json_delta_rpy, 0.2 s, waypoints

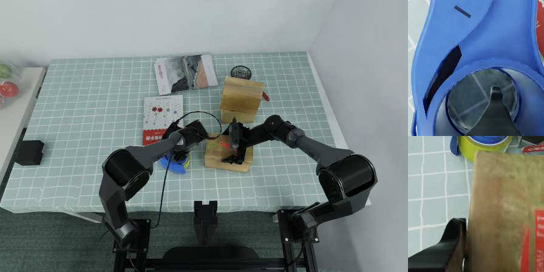R 261 -54 103, 7 66 -75, 100 -9 1, 100. L 289 111 43, 17 29 -94, 84 -54 -2, 51. Camera -92 46 891, 46 -3 -89, -5 -100 1

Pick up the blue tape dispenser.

{"right": {"position": {"x": -0.1, "y": -2.6, "z": -3.0}, "rotation": {"roll": -0.5, "pitch": 0.1, "yaw": 5.5}}, "left": {"position": {"x": 3.2, "y": -1.0, "z": -1.1}, "rotation": {"roll": -0.1, "pitch": 0.4, "yaw": 0.0}, "grip": 0.10}}
